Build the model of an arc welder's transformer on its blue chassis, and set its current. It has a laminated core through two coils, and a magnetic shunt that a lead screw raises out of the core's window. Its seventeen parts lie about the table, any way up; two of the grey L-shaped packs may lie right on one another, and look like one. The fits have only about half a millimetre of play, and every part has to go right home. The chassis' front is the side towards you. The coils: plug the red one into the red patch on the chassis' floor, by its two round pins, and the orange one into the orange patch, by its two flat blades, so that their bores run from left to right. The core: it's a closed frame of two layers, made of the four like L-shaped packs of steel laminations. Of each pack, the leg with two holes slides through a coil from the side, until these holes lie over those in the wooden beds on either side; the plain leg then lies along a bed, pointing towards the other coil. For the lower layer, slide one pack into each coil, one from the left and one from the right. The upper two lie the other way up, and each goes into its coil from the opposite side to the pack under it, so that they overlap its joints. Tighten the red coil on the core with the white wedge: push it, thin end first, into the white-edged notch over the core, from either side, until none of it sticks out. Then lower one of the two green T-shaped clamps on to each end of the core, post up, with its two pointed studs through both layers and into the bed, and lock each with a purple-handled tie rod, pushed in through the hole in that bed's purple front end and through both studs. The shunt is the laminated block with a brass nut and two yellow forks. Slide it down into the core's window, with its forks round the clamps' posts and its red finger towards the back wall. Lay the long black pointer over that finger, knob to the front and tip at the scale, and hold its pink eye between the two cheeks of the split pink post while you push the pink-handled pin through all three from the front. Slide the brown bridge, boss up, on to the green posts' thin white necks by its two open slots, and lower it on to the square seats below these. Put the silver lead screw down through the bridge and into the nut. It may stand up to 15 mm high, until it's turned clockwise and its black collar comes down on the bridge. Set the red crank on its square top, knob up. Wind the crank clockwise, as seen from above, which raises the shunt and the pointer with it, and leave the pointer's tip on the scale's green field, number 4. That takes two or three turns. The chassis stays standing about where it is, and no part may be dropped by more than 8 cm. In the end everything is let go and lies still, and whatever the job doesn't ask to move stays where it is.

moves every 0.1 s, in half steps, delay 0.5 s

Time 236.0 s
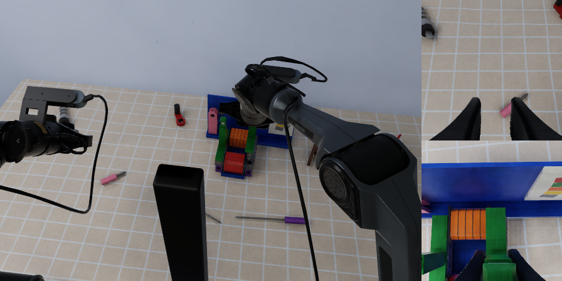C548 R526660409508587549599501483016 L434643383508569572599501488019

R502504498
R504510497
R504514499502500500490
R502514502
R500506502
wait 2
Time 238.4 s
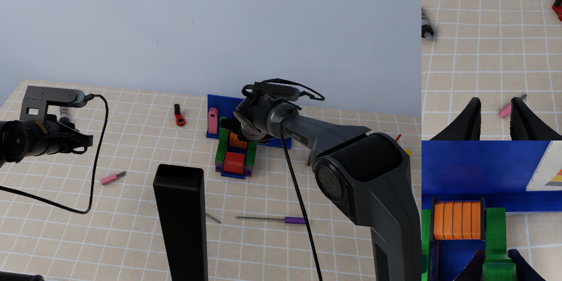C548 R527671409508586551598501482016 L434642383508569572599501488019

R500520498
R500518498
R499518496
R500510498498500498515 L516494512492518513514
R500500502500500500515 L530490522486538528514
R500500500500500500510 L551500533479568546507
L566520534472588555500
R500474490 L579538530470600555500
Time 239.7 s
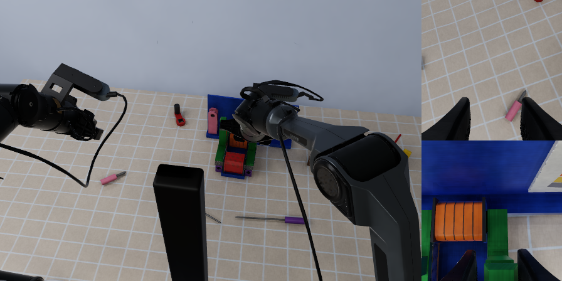C548 R527671409508585552598501483030 L442640389515578561585521452033

R534400377502496502500 L591594472470618519500
R557396380507496503500 L588602456468618513500
R582404388509496503500 L565608437464596505500
R595414393510494502500 L547608426462574504500
R612428396512494502500 L529596441472542502500
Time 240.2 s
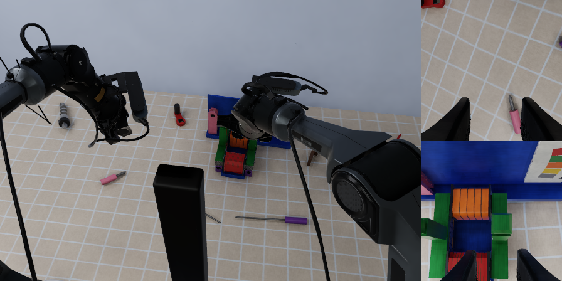C548 R525657399506584554599502485030 L460650395526592529518525405033

R618440397516494502500 L522584456482520501500
R624458400522494497500 L512556472490506500500
R625470404527494494500 L506534485494502499500
R632498425526502488500 L502518490494500499500
R635520445526508482500 L500514488492502499500
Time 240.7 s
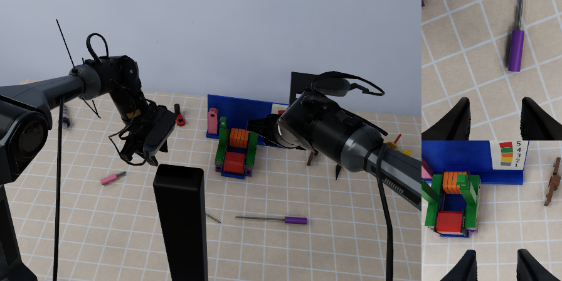C548 R539636377502579561599506489030 L475669387526596492451506413033

R619546486510514484500 L500514488492502499500
R600558519498516490500 L500514488494500499500
R570552532491514497500 L500510488
R550548533488510502500 L498508490
R525530520492506503500 L499504496
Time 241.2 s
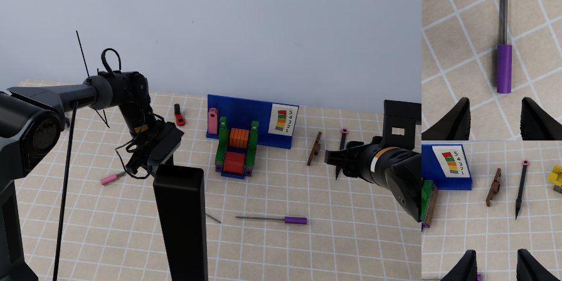C548 R568630358505568573599505489030 L477676385525596488447503415033

R510514511
R499504506
hold
hold
hold
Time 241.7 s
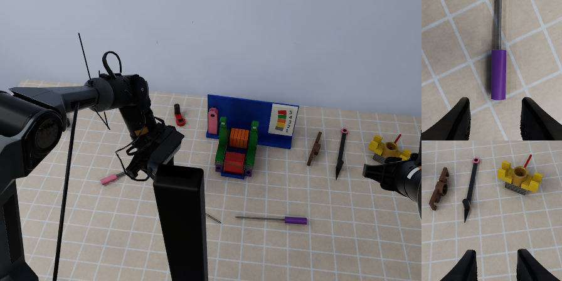C548 R586640360516569571598499478030 L477678383526596485447501415033

L503518495
L509536493
L513548490
L517550489
L515544492
L514536496
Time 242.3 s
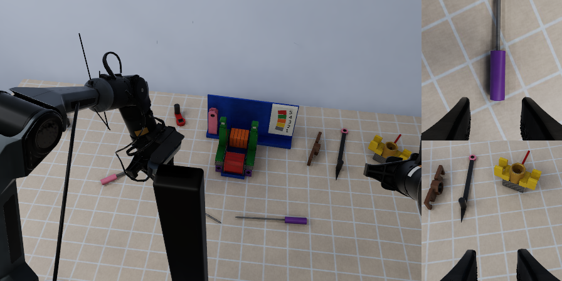C548 R586641361517569570597500477030 L477678383526596485447501415033

L512530498
L512528498
L508518499
L506510499
L504502499
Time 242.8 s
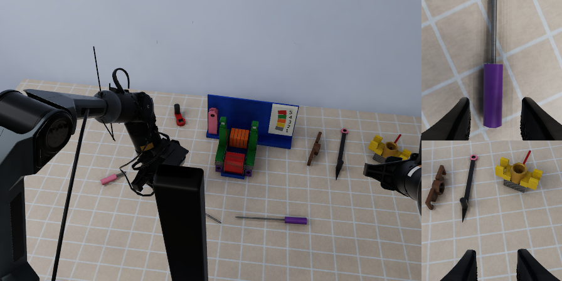C548 R586641361516569570597500477030 L479687380525595485447500415033

hold
hold
L502500500500502500472
L502500500500502500472
L502500500500502500486
